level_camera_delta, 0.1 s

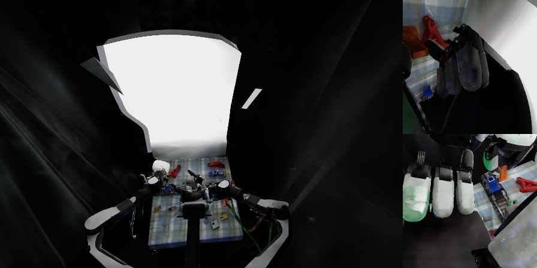R -134 943 494, -56 6 83, 77 -35 54, 91, tips 48 137 67, 57 19 76, 27 85 -6, 44 78 -15, 57 75 -29. L -259 1094 575, 33 94 2, -1 -1 100, 18, tips 38 -94 71, 42 -53 76, 19 -77 4, 34 -75 -9, 48 -74 -22. Camera 1183, -2 77 64, 100 3 0

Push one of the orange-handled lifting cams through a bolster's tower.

R500500500500500500504t500500500i500500500 L501503497498500499482t500500500i500500500
